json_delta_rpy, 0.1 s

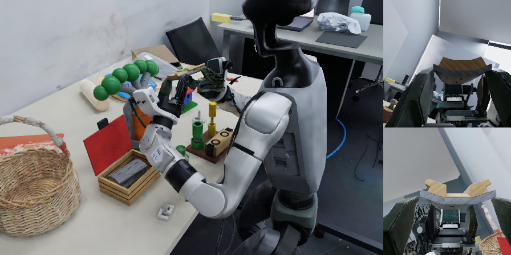R 228 25 278, 41 63 66, 90 -16 -40, 74. L 241 77 284, 11 -78 62, -90 18 39, 49. Camera -125 688 609, 39 -74 -55, -88 -47 1

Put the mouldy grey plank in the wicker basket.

{"right": {"position": {"x": -4.6, "y": -6.6, "z": -6.1}}, "left": {"grip": 0.09}}
